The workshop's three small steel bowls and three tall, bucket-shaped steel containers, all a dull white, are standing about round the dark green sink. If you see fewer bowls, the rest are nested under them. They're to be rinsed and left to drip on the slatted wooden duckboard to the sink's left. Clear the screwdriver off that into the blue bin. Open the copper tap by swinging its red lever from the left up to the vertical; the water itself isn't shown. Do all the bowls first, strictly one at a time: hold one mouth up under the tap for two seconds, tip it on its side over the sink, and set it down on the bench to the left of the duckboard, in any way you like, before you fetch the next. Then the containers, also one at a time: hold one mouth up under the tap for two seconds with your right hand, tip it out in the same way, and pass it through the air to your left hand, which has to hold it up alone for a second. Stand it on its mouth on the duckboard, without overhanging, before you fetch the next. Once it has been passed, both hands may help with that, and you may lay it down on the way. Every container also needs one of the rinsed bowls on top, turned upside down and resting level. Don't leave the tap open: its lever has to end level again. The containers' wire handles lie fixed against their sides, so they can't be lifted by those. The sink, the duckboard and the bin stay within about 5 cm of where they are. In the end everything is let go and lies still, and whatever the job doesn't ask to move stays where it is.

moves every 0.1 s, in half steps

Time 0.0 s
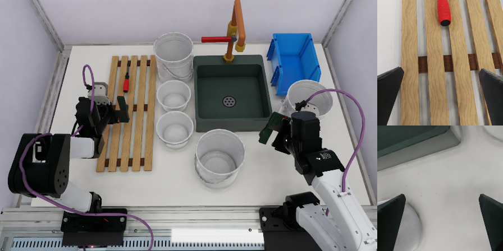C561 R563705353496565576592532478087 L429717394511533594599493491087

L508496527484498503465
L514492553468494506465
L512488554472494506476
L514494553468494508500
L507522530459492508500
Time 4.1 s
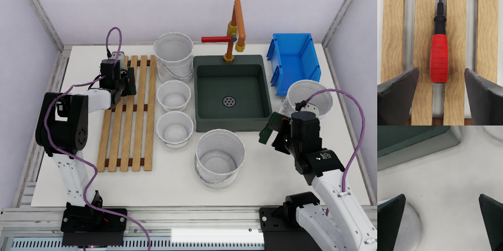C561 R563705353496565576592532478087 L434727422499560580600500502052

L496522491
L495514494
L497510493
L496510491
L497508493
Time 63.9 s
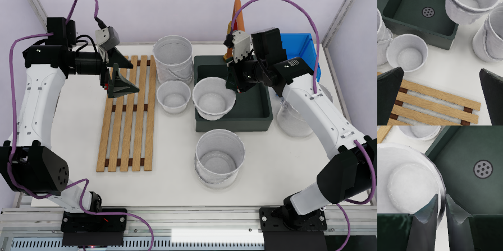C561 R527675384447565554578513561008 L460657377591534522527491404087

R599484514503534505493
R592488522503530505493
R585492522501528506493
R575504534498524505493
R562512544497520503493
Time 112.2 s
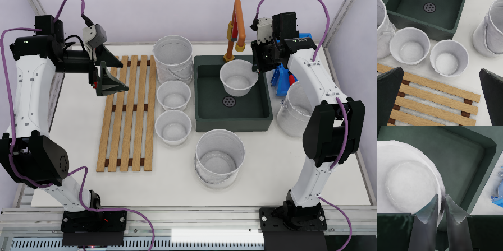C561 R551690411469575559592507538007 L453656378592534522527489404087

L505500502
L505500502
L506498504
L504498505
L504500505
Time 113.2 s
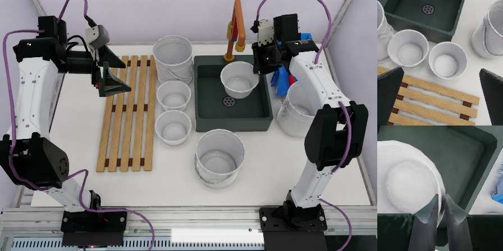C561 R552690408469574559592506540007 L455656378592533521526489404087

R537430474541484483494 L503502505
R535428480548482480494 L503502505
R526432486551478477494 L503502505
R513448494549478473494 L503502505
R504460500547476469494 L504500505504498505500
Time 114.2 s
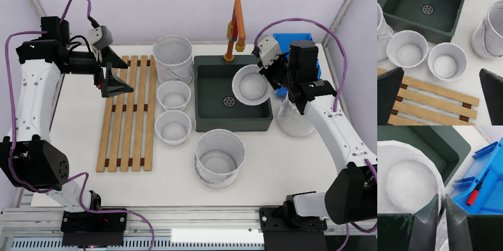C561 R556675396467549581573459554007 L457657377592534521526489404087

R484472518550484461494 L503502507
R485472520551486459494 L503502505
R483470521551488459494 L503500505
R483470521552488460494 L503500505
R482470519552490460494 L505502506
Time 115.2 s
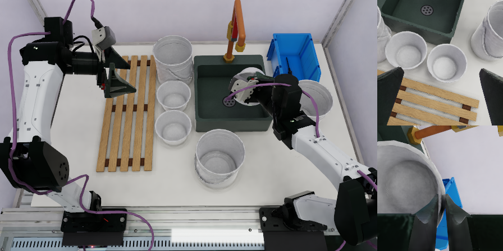C561 R547677394462522590529411535007 L458657377592534521526489404087

R472460506558490464494 L503500505
R463464502557490465494 L503502507
R458468500556490468494 L503502507
R466476503544494475494 L503500507
R473480504535496481494 L501500506
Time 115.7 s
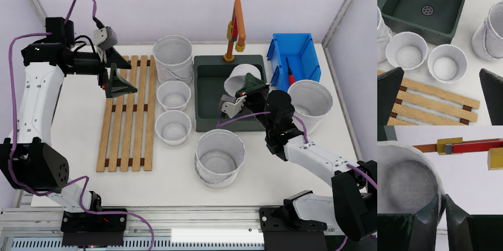C561 R540676391455509589509401514007 L459658378591534522527489404087

R478478506529498487494 L500500504
R478480504525498488494 L500500504
R475490503520498491494 L502500504
R479498503516498492494
R479500503515500493494
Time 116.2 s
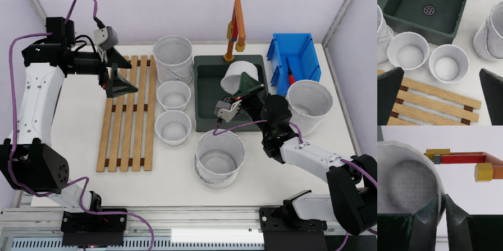C561 R536675390451501587502400502007 L459658378591535522527490404087

R481502502515500493494
R481500502515500493494
R489498505511502495494
R494496507509504496494
R497496508508504498494
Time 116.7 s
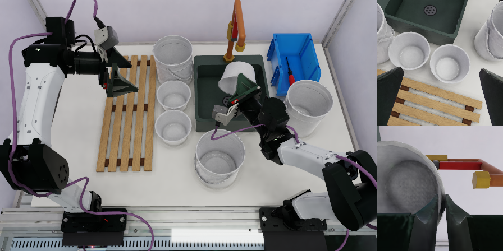C561 R534675390449499586498400498007 L459658378591535523528491404087

R497498508506504499494
R497500508504504500494
R497504508
R499504507
R503498505
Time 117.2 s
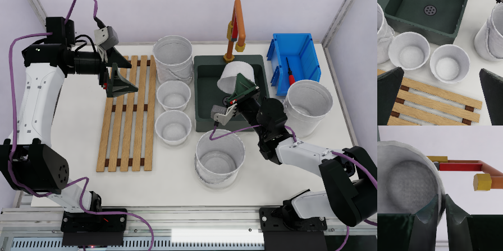C561 R533676390449499586498400497007 L459658378591535523528491404087

R503494503
R503492501
hold
hold
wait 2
R467496495498488501494 L503504503
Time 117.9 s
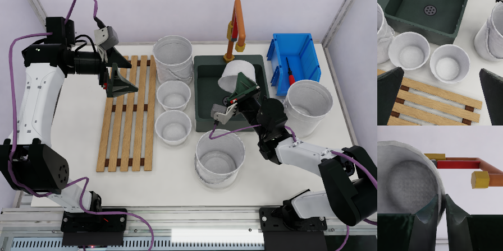C561 R534675391451497587498400496007 L459658378591535523528491404087

R438490489497478499494 L507506506502500499500
R412486486496468500494 L510508508
R429484493496474500494 L509504509
R427478494496472500494 L510498508504496500500
R423478491493470499494 L510498508505496502500
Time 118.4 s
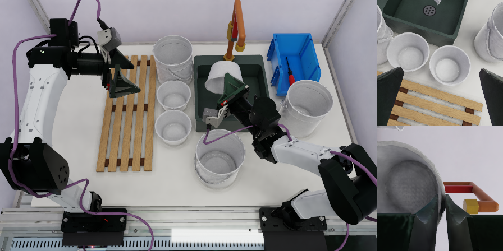C561 R522672388439498579499400496007 L461660379591535523528490404087

R410476486491464500494 L512502508505494502500
R403468481488460499494 L514500511507496501500
R407464479486458498494 L513502514504494500500
R416466479484460499494 L513500514504496500500
R417464479483458497494 L511500515
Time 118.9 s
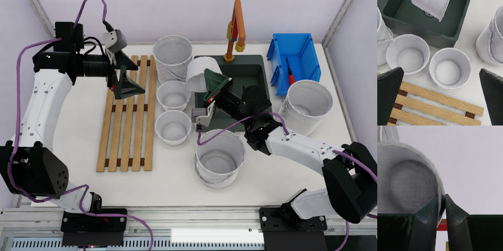C561 R507665385425499566499400497007 L463661379591535524529491405087

R421468477481458498494 L510496513
R426474477480460496494 L508496512504500498500
R445488481481468498494 L505498511
R454494482482472495494 L504498509
R459498484482476495494 L504498509500502500500
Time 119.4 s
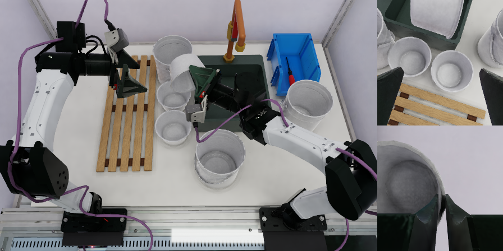C561 R496658382413502549498400501007 L465661380591534525529492405087

R458494484485478496494 L504500509
R462488485488480497494 L504500509
R467490486488482499494 L504498509
R473492488488484499494 L505498511
R476492491488486499494 L505498511
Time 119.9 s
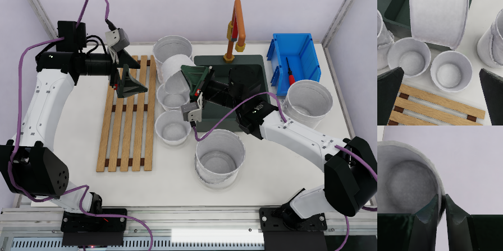C561 R490656381409505542496400504007 L465661380591534524529492405087

R475492489488486499494 L502498510498504501500
R475490489488486499494 L502498508
R481492491490488498494 L502496508
R486496493491490500494
R490498493491492500494
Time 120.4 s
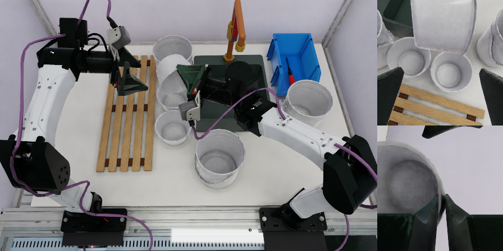C561 R488654380407506537496400505007 L465661381591535523528490405087

R491500495491494500494
R492500497491494500494
R494500496493496499494
R495498498494496501494
hold
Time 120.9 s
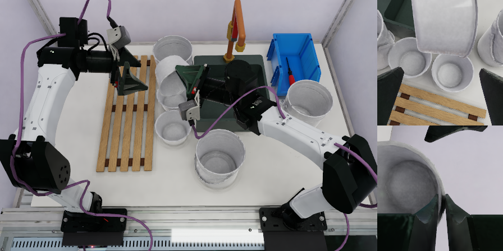C561 R487654379407507535496400507007 L465661382591535523528491404087

hold
hold
hold
hold
hold
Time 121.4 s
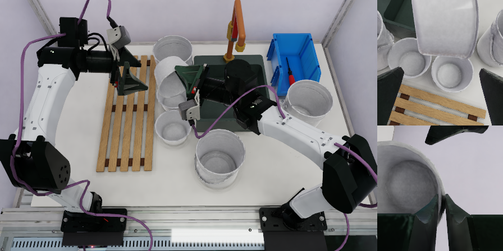C561 R486654379406507534496400509007 L465661381591535522527491404087

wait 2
L520502504501500502500
L535504508504502505500
L535506510504500505500
L529510520503496505500
L520514528501492506500
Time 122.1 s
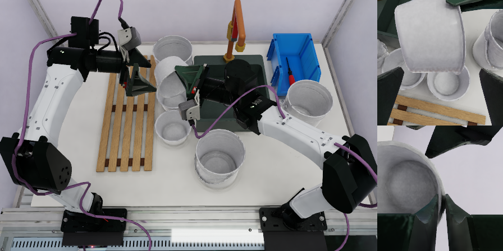C561 R486654379406507534496400509007 L472660380592534518521493403087

L511516528501490506500
L511516528501490506500
L512512525503490505500
L511512524503490505500
L510514522500490504500
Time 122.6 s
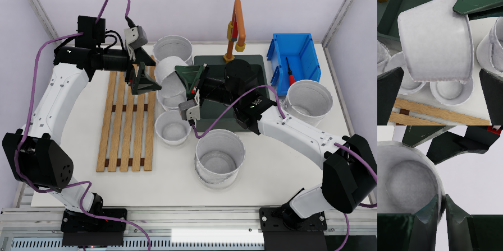C561 R486654379406507534496400509007 L476661382592535518522494403087

L510518522498490505500
L511520519498490505500
L510522517498490505500
L505518515498490505500
L499520516497490503500
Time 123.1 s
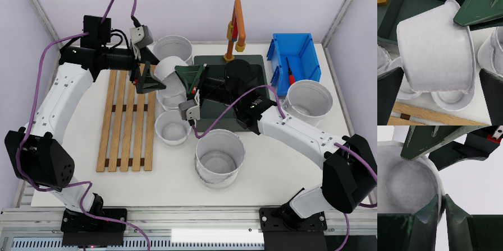C561 R486654379406507534496400509007 L479661383592535518522494403087

L496520515497490503500
L493522514497490503500
L492524512495490504500
L493524510495490504500
L493518510495492504500
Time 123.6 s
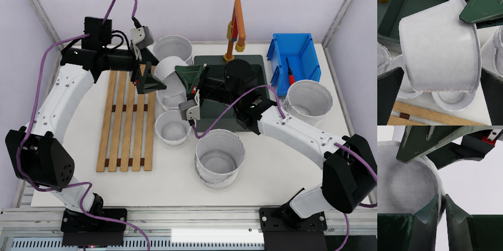C561 R486654379406507534496400509007 L478663384591536520523494403087

L494508507499494503500
L496500506
hold
hold
hold
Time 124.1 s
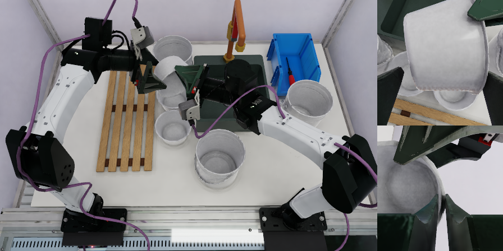C561 R486654379406507534496400508007 L478664385590537522526494404087

hold
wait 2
L501500497500500500460
L501500497500500500460
L499500498501500502460
L499500498500500500460
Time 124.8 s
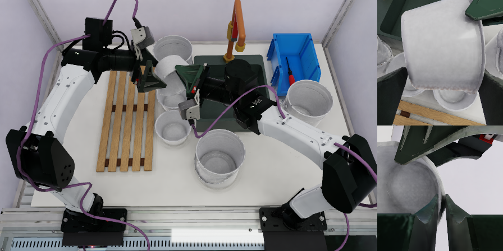C561 R487654380407507535496400508007 L478664385590537522526493404077

L499500498500500500460
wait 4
R504500494500500500524
R507500492500500500524
R532498479500500500521
R558502462 L500492500
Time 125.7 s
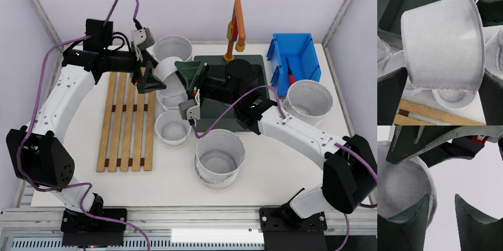C561 R487653379406505535497400507030 L478665385590538522526492404077

R578512451492502497500 L492494506502496499490
R591522449485504496500 L484498512500492500490
R566550467469508495500 L462508528497482497490
R539584484451510494500 L441518543492474497490
R512610501438514494500 L424522555491466495490
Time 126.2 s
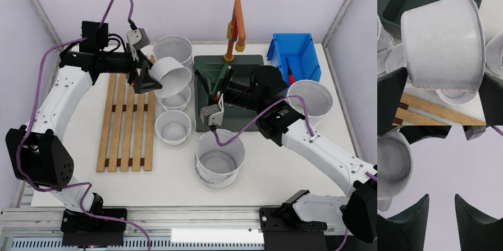C561 R500646372407501538502400507030 L473669388588539527534488407077

R502624510430518492500 L423518562494464496490
R500614509437518492500 L442512551497472497490
R496612511438518494500 L445512552496472495490
R496608511438520494500 L440516556496470495490
R498596510445520495500 L446520554494472496490
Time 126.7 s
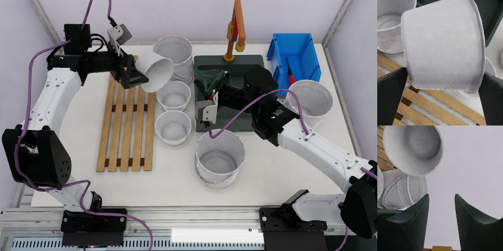C561 R500656374410510542503405530030 L462671395583539540549484414077

R495590509443520496500 L437526560492470497490
R495582509443522496500 L437532564491470495490
R497572508450520497500 L445530556492472497490
R496570506448520498500 L437532560492470497490
R498572505446520498500 L434532561490468498490
